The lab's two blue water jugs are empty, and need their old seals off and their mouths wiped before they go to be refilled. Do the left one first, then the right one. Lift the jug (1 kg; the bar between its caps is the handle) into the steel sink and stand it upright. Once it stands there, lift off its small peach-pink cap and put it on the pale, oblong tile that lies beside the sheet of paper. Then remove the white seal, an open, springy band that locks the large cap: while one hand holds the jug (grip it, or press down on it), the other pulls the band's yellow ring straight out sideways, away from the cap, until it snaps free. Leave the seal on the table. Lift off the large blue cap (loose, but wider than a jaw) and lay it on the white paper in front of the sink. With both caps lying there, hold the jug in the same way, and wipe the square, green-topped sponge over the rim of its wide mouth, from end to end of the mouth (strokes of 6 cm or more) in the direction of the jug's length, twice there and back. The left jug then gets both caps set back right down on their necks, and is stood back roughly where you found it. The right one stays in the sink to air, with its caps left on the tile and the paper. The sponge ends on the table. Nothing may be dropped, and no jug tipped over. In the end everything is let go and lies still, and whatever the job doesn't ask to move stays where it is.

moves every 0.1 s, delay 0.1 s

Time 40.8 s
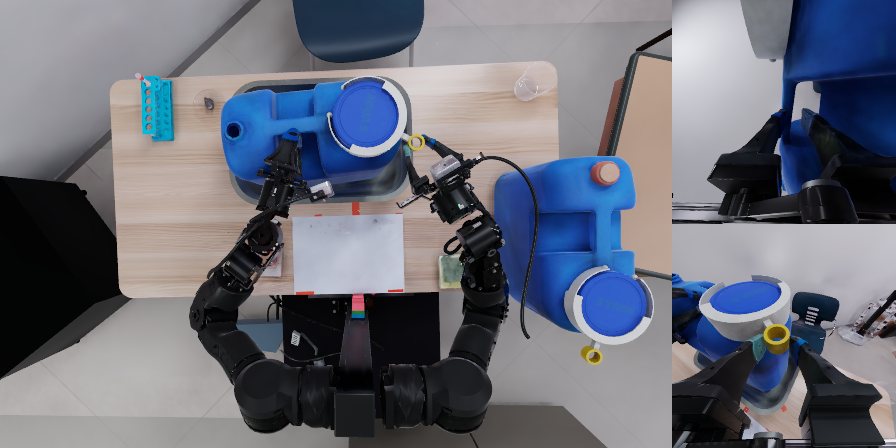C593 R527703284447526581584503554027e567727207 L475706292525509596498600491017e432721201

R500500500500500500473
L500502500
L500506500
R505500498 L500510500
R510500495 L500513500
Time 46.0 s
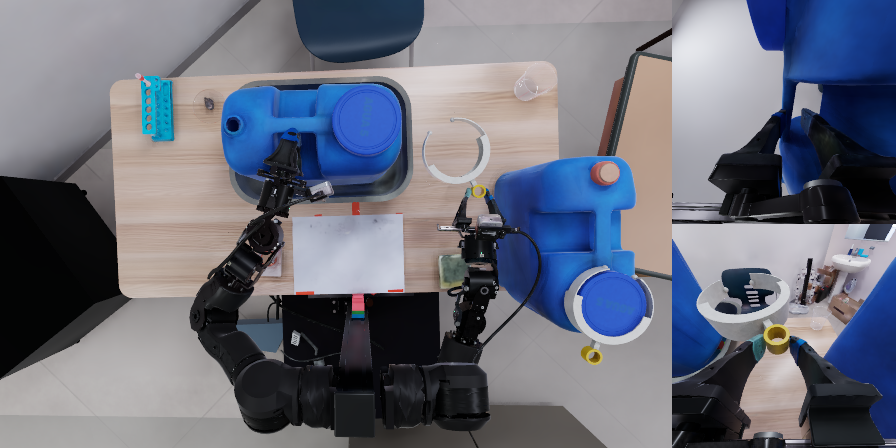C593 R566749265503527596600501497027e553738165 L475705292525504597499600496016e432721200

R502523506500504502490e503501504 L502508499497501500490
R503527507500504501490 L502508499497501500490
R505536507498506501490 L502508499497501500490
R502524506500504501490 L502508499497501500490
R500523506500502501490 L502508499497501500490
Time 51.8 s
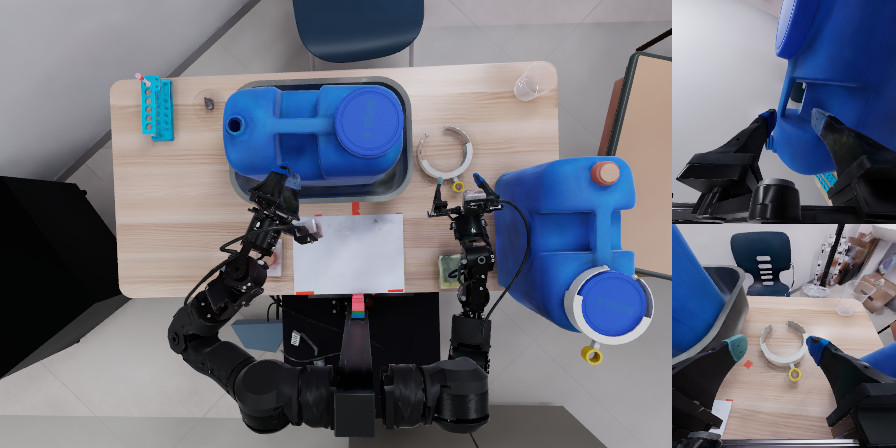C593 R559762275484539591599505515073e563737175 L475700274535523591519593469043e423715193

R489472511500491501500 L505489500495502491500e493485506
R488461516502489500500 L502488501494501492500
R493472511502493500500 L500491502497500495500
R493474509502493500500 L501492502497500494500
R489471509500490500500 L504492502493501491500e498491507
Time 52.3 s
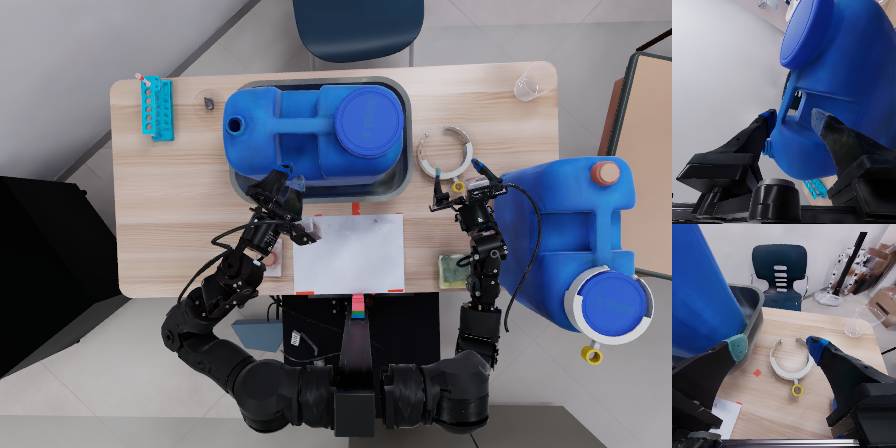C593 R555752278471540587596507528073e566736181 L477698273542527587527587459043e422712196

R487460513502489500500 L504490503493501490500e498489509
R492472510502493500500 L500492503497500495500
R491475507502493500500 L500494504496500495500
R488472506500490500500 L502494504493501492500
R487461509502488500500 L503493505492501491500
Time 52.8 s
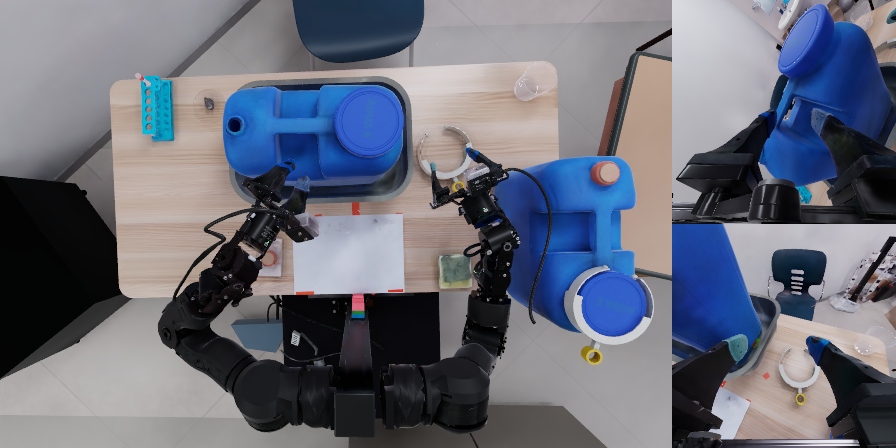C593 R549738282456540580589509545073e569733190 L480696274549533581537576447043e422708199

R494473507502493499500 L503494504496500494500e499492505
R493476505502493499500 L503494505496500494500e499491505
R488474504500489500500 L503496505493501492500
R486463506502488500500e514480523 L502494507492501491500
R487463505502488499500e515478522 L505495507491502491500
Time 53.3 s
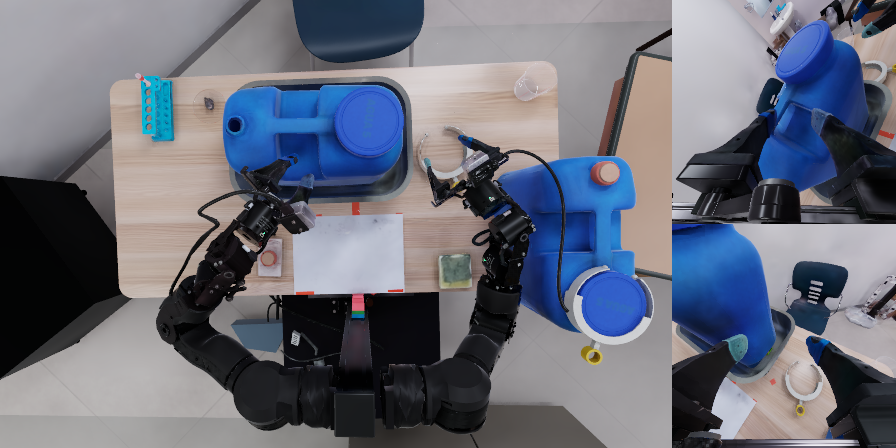C593 R543723284441538571579508561073e572727200 L482695275556536575544564437043e422706202

R486466502502487499500 L506495507490502490500
R488470502502488500500 L505496507491502491500
R486470500502488500500 L505496507491502491500e503493508
R483469498502486499500 L506497508490502490500e503492509
R486474498503489499500e505481515 L503497507492501492500
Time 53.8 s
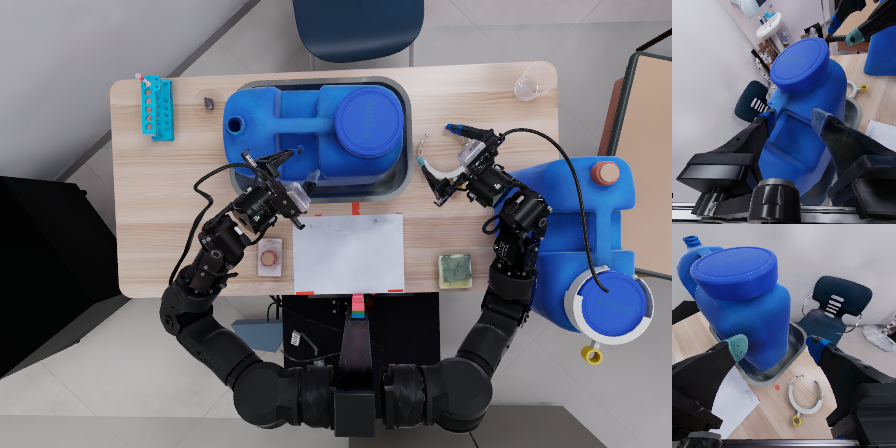C593 R536709284428537558565506576073e575719209 L485695277565539565548546425043e424705206

R488478498502490500500e505483511 L503497507493501493500
R489482496501490499500 L504498506493502493500
R489481497502492500500 L504498506493502494500
R491484498502493500500 L503498505494501495500
R492491498501495500500 L502497503497500496500
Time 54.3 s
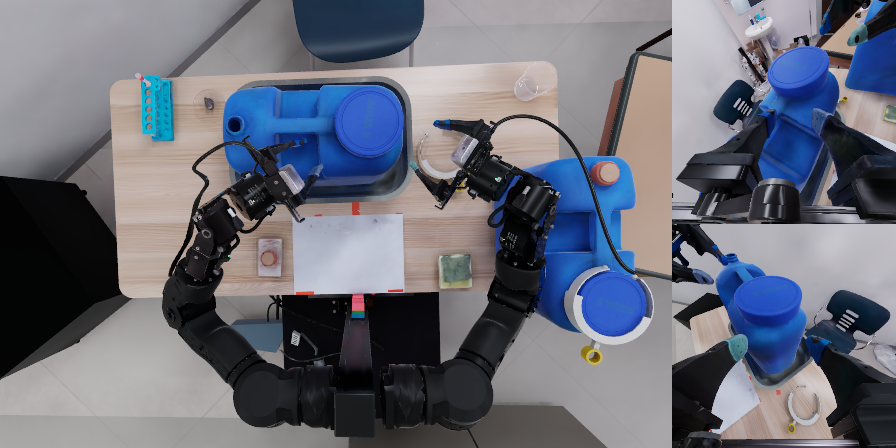C593 R530699282418536545549503587073e576712215 L486694280572539557550529418043e427704209

R497494500 L504500505493501494500
R499498500 L506502506490503492500
R499498500 L505501507491502493500
Re504496499 L504501506492501493500
Re505496499 L504501505493502493500
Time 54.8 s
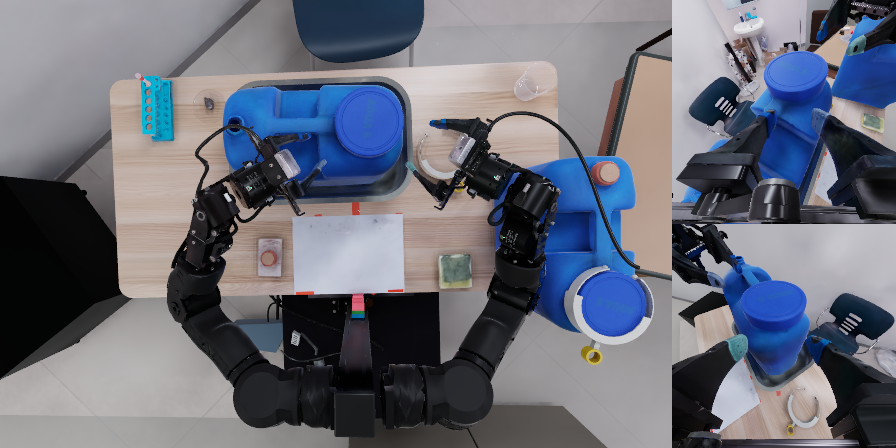C593 R528698282417536543547503588073e575711216 L488695281579537549549512413043e429703212

R501498500 L504504506492502494500
R501498501 L504503506493502494500
L503500504496501497500
L501499502
L502497501
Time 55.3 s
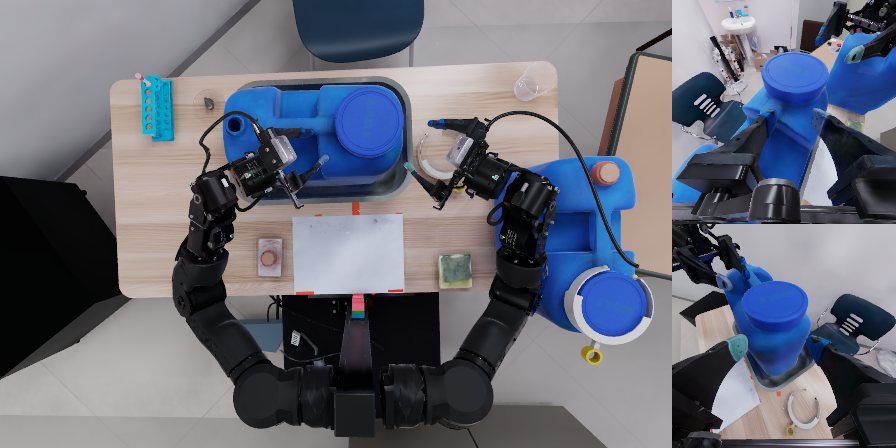C593 R528698282417536544547502588073e576710216 L489697283582536544546501411043e431703214

L502498501
L502498501
L501498501
hold
hold
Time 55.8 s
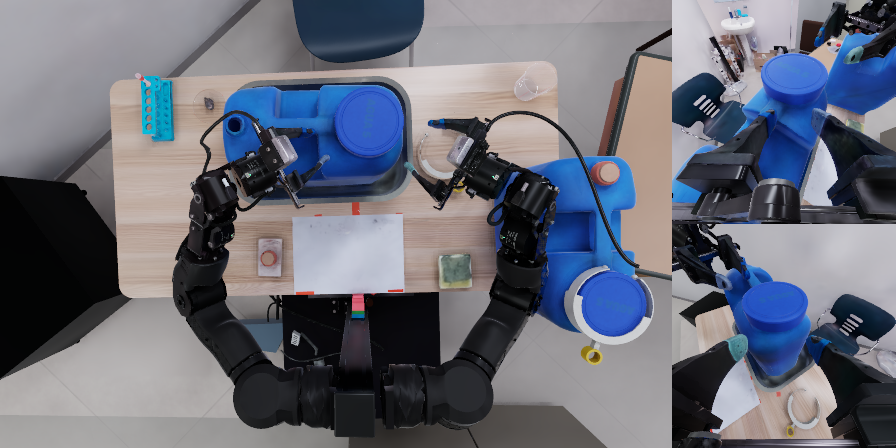C593 R529698282417536544547503588073e576710216 L490697283583536543546502411043e432703214

hold
R494503502 L506503502500499499532
R488506504 L512506505500500499532
R484509504 L516508505500501500520
R482509504 L515510506
R483508502 L515506503
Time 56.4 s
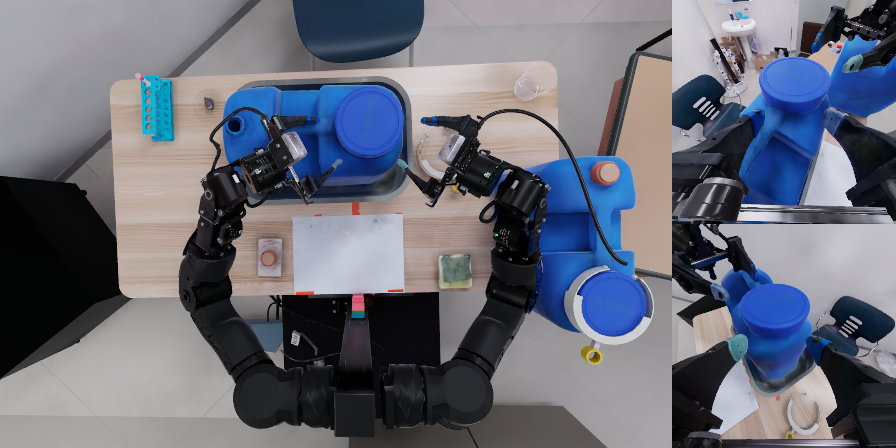C593 R525699283418535544548501588073e574711217 L494698285583535544546502411073e434704216

R482505500 L516503501e511507504
R485503500 L514501500e511507504
R485501499 L513500499
R490501499 L508500499
R491501497 L508499497
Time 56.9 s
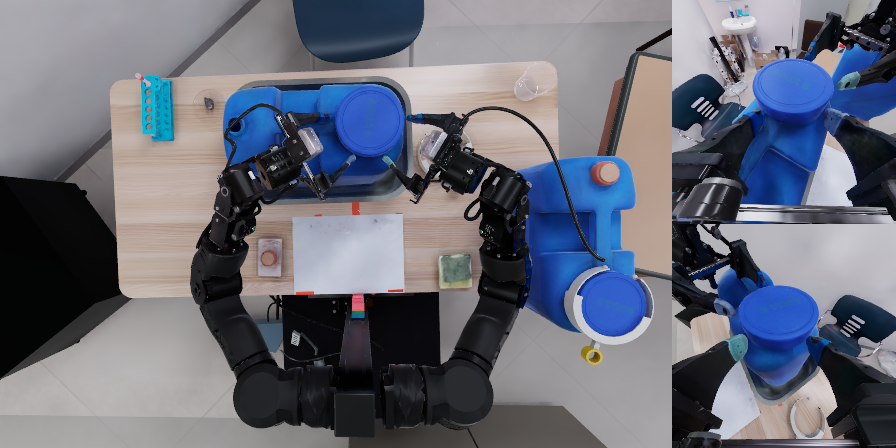C593 R520701285418536545550503587073e571712218 L499699287582536545548502412074e438706218

R492498496 L507496497
R492494496 L507493497
R492487496 L507487496
R492481496 L507481497
R493473497501497502500 L507472497502502497500
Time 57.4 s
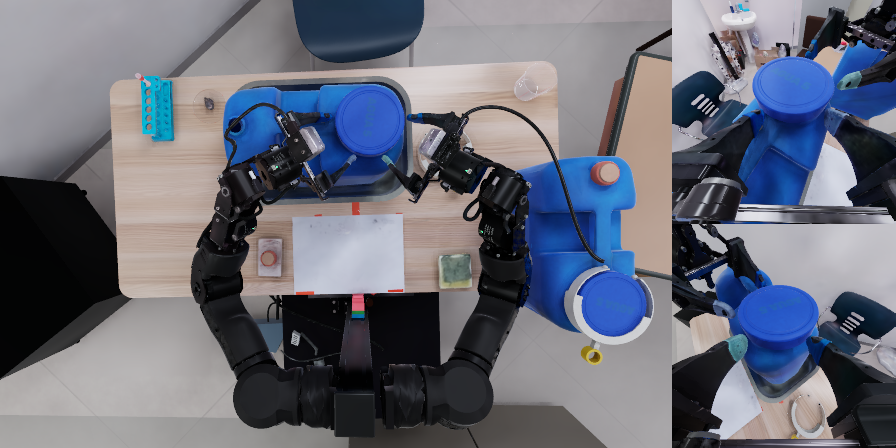C593 R519698285420538546550503586074e571710220 L499698287581539545548501412075e439704219

R493471497501497502500 L507468497502502497500
R492473497501498502500 L507471497501502497500e511493508
R492477497501498502500 L507474497501502497500e513496508
R492487493501497501500 L506483493501502497500
R492493488500497501500 L506488489502502498500
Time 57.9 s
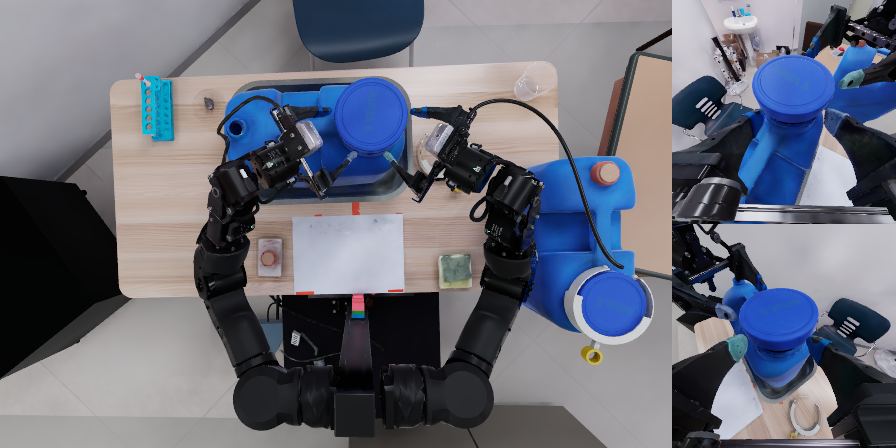C593 R520687285419537546551503586074e571705222 L499687286581538546549501413075e441702221

R492498475500497501500 L506494475502503498500
R492500463501497501500 L506497464501503498500
R492503469501496500500 L505499469501503498500e497517492
R488504469501495500500 L502499469502502498500e497519490
R485504465501494501500 L500501464503501498500
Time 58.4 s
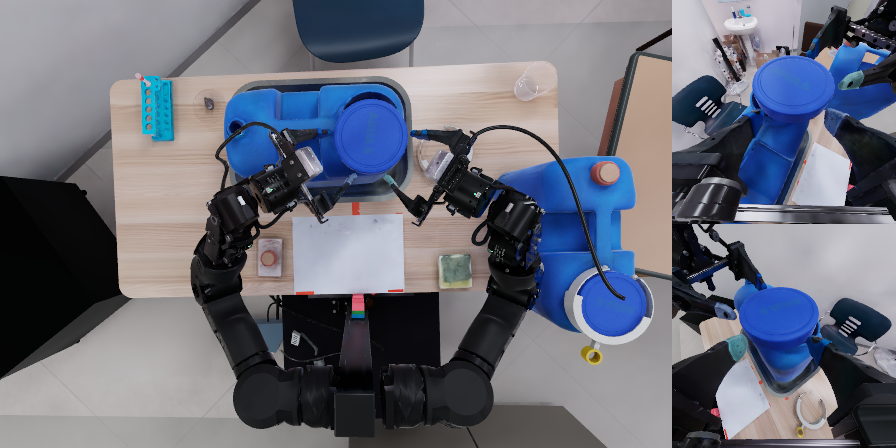C593 R519687274419537547551502586074e574708218 L499686275580537547550501414075e437706217

R485505465502494501500 L499501464503501499500
R481506466503492501500 L495502465504500499500
R476507466504491502500 L490504464505498499500
R475507467504490502500 L489504465505498499500
R482505475502492501500 L496502475503500499500
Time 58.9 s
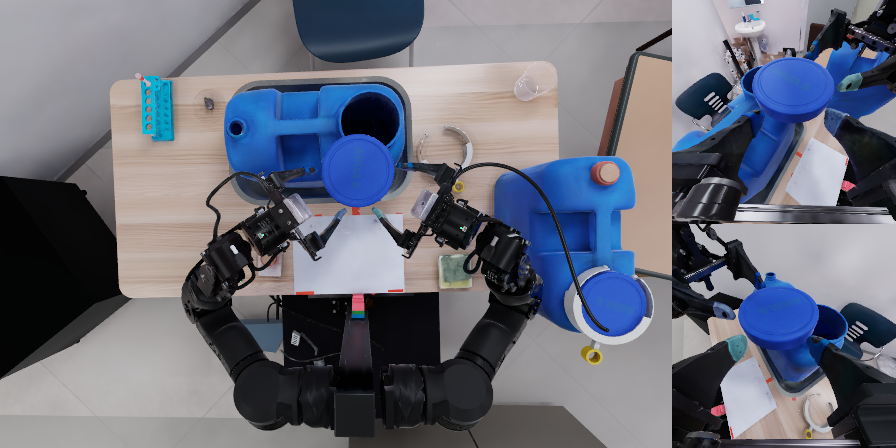C593 R513690260416534542544498590074e577713213 L493689260576535555557507418075e431713207

R484503478502493501500 L498501479503501498500e496510486
R484503478502493502500 L498502478503501498500e497511485
R483504479502493502500 L498503479503501499500
R485503481502493501500 L500502482502501499500
R486501483501494501500 L501501484
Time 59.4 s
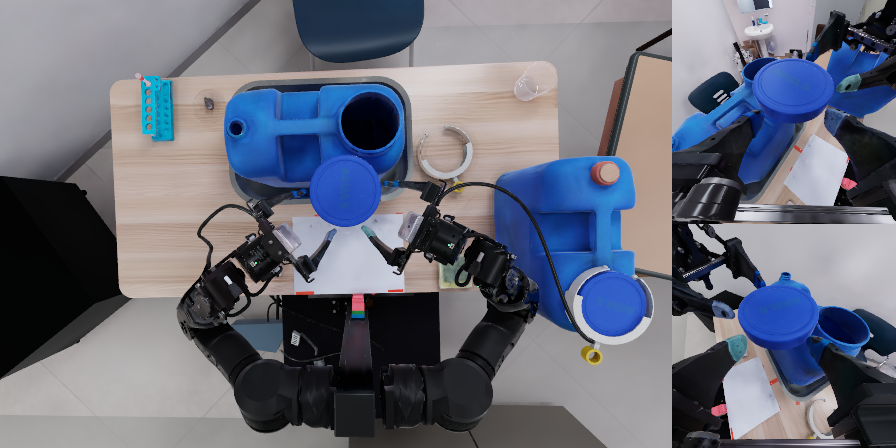C593 R510692255415533540541495591074e577716211 L489690254573533559560510421075e427716200

R487501484501494502500 L502500486501502499500
R488501485501494502500 L502500487
R488501486501494502500 L503500487502502499500
R488501486501494501500 L503500487502502499500
R488501486501494501500 L503500487502503499500
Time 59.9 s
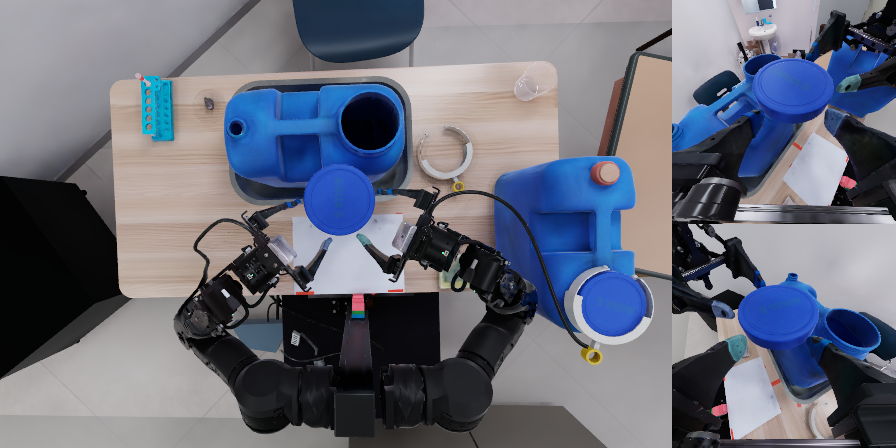C593 R507693252413533538538493592074e576717210 L487691250571532562563511423075e426718195

R490501488500495502500 L504500490501503499500e502505497
R491500490500496502500 L506499492501504499500e503504500
R492499491500496502500 L507499494501504499500
R493499491500496502500 L507498494501504499500
R493499491500496502500 L507499494501504499500
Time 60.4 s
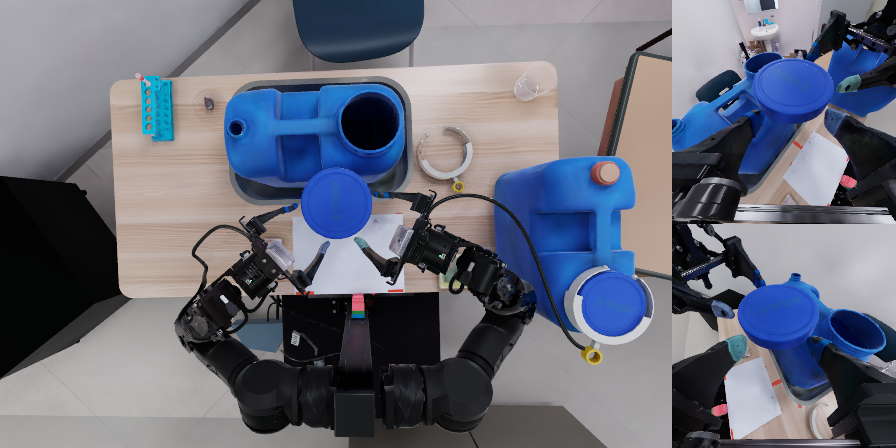C593 R507693251413532538538493592074e576717209 L486691249571532563563512423075e426719194

R493499491500496502500 L507499494501504498500
R493498492500496501500 L507498494501504498500
R493498492500496501500 L507498494501504499500
R493499492500495502500 L507498495501504499500
R493499492500495502500 L507498495500504499500
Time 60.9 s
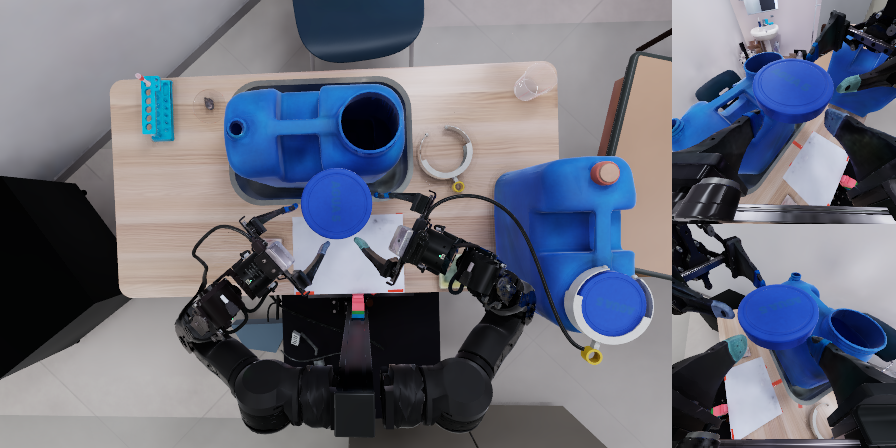C593 R507693251413532538538493592074e576718209 L486692249571532563563511423075e426719193

R493498492500496502500 L507499494500504499500
R493498492500496502500 L507499494500504499500
R493498492500496502500 L507499494500504499500
R493498492500495501500 L507499494500504499500
R496512486498498502500 L509513490498506499500
R498526481496501502500 L512526486495509499500
R499535477494502502500 L513534483494511500500
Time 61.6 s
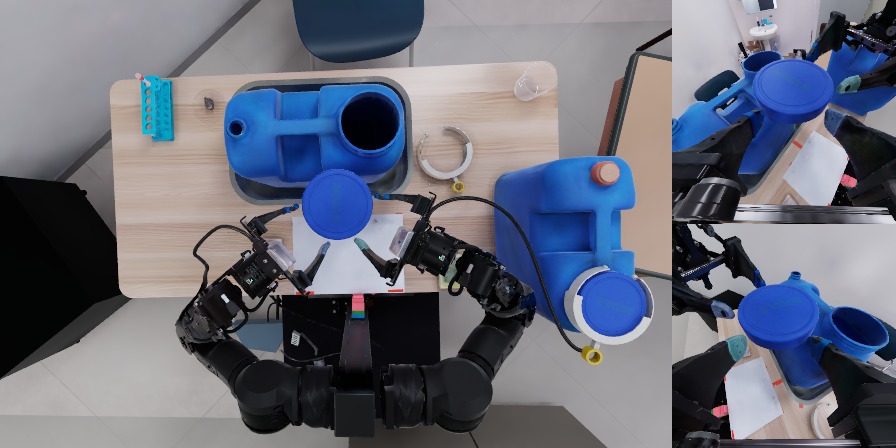C593 R507698249414533540541495591074e577720204 L487696248572534560560510421075e427721190

R500534479496501503500 L514533484496510499500
R501534481497500503500 L515534484498509498500
R501535481498500502500 L515534484498508498500
R498521484 L512521487498507498500
R498521485499498501500 L513520487498506498500
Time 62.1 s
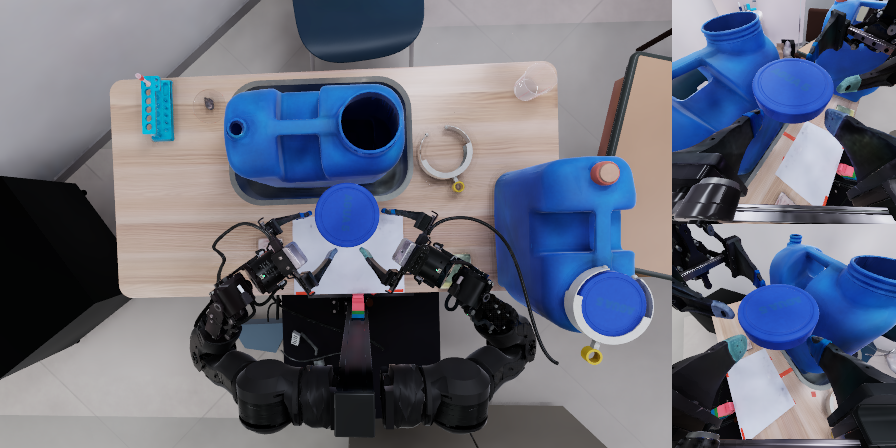C593 R510715243417535544547501588074e580726185 L490713244576539552554507416075e431728179

R500525486500498502500 L515526487500506497500
R501536483498498502500 L516535485498506497500
R498521486498497502500 L513522488498506497500e501500483
R498521485498496502500 L512521486498505497500e497496483
R498524483500496502500 L513525483500505497500
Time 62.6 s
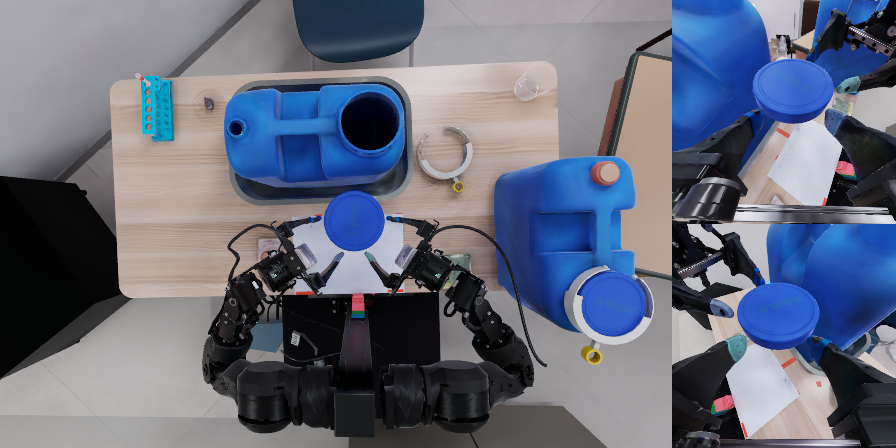C593 R513727241419534547549498587074e580727172 L493725242577537551552508415075e434730170

R499535479497497502500e505489473 L514535480497505497500
R497520484498497503500e512486487 L512521485498505496500e497495487
R497521483498495502500 L512521484498505497500e492491488
R497526481499495502500 L512526481499505498500
R498536477497496501500 L513535477497505498500
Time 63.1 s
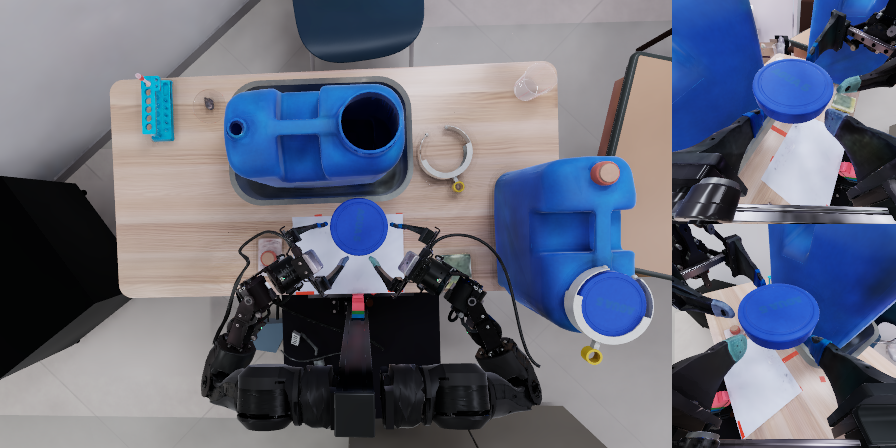C593 R516740237419535547550498587074e582723165 L495737238578537550551507415075e434729163

R496522482497497502500e510488496 L511521483498504497500e496494491
R496521484497496502500e514487502 L511521484498504496500e491492496
R496526482499495501500 L512526482499505496500
R497535480498495500500 L511534481497504497500
R495523484497496502500 L510522484497504497500e494496501
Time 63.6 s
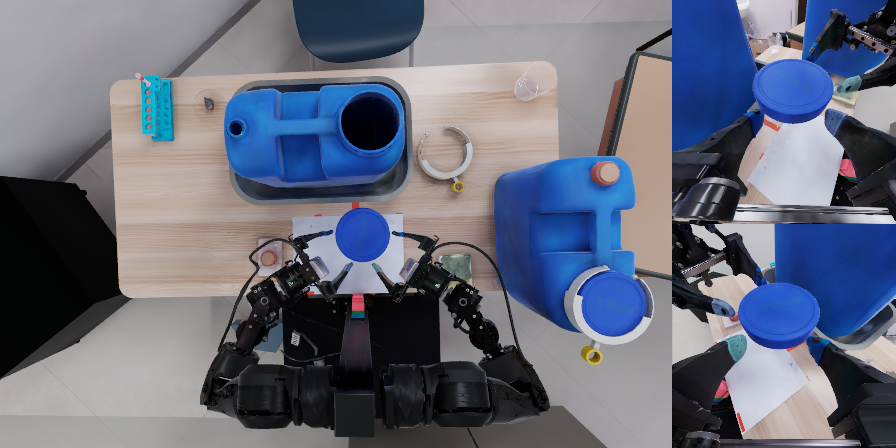C593 R518756231419536547549498587074e584720162 L498754233579537549551506414075e434728158

R495523486497497502500e502499504 L510522486498504497500e491496506
R494528486499496502500e501502506 L510528485499505497500
R496536484499495500500 L510536484498505498500
R495522489499497501500 L510522488498504498500
R494521490 L509521488498503497500e499502508
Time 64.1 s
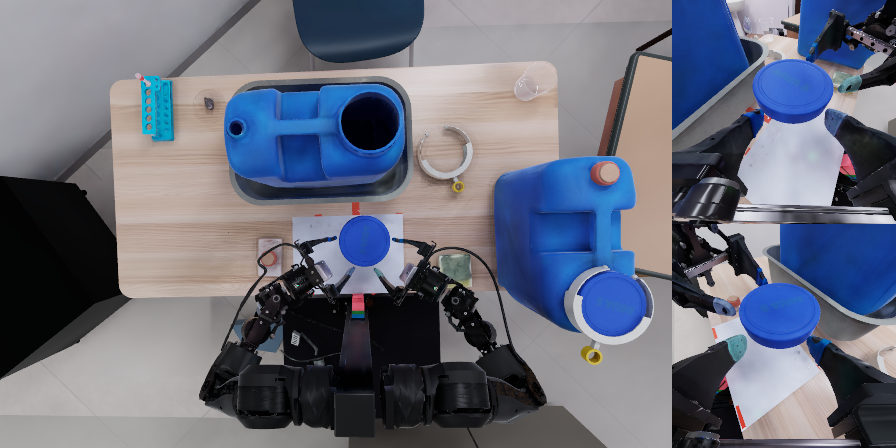C593 R519770227419538545549501587074e582722163 L499768229580537548550503414075e435728159

R493526490 L508526488500503497500e500504510
R493536485498497500500 L507536484499505499500
R493523489498497500500 L507523488499504498500
R493522490 L508522488499503498500
R493527489 L507527487500503498500
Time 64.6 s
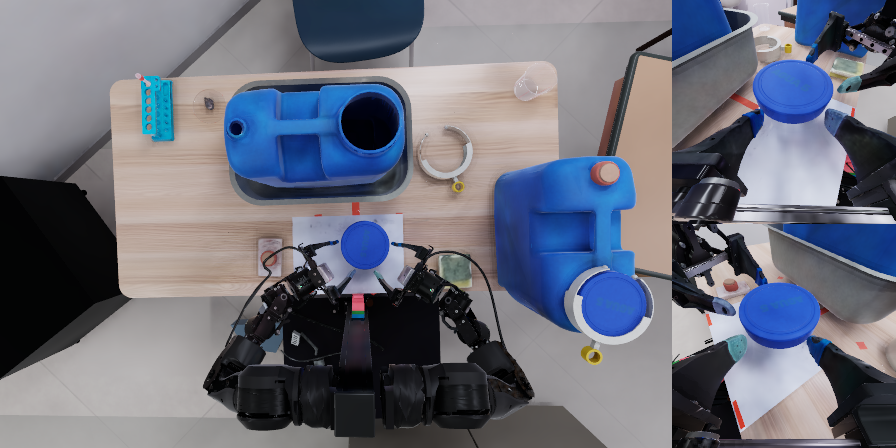C593 R520782225419538546549500587074e578726164 L499780226580535548550503414075e437731162

R493533486500498500500 L507533484499504498500
R493520490 L507520488499504498500
R493516494 L507516492501503499500
R493515496502498501500 L508515495502503499500
R493517495502498501500 L508517493501503499500
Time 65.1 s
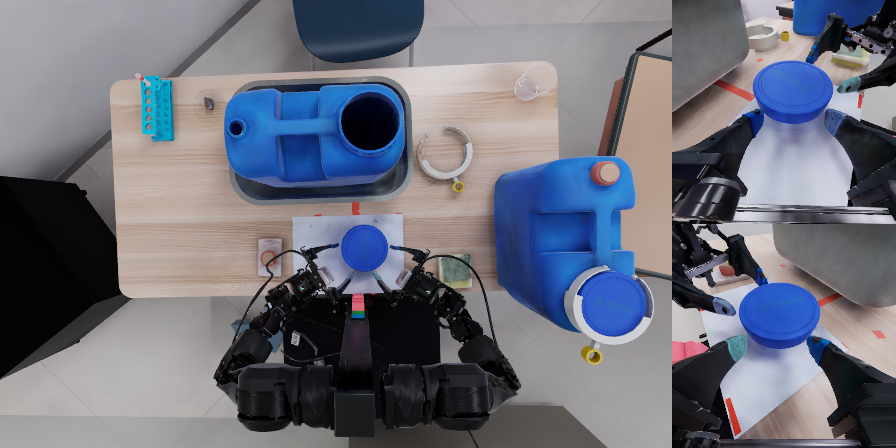C593 R520793222420538546550499587074e574730166 L499791224581534548550504413075e440734165

R493514495502497501500 L507514494501503499500
R493511496501497501500 L507511495501503499500
R493508497 L507508495501503499500
R493506497 L507506495
R493506497 L507506495
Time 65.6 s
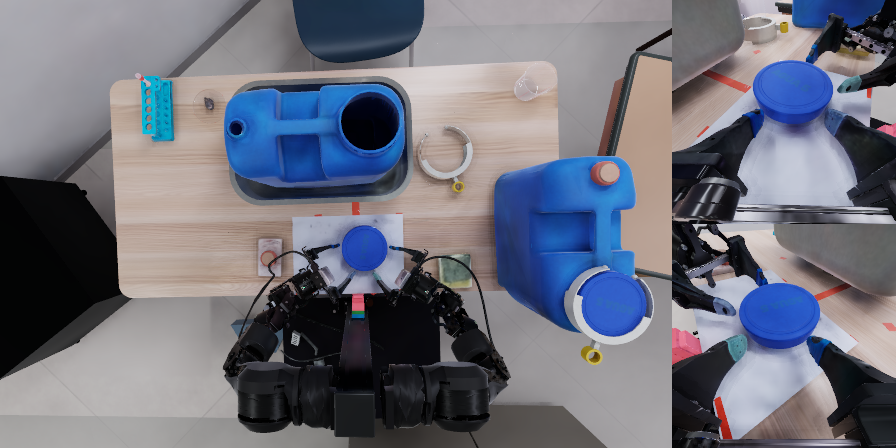C593 R520799221420537547550498587074e570733169 L499797223581533548549505413075e444736169

R494507498 L507506496
R493507498 L507507496
R493505497 L507505495499503500500
R494503496 L507502495499503500500
R494502495 L507500494500503500500
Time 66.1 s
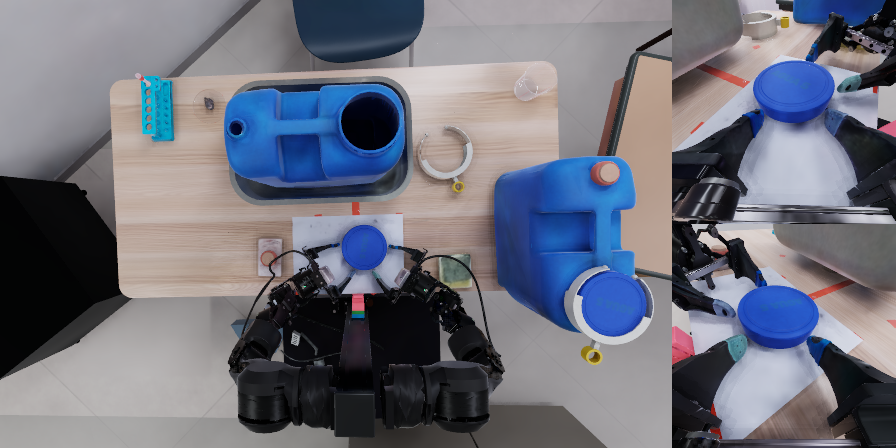C593 R519801222419535547550498587074e568735171 L499800223581533548550505413075e446737171

R494502495 L508500495500503499500
R494501495 L508499495500503499500
R494501496 L508499495500503499500
R494501496 L507499495500503499500
R494501496 L507499495500503499500
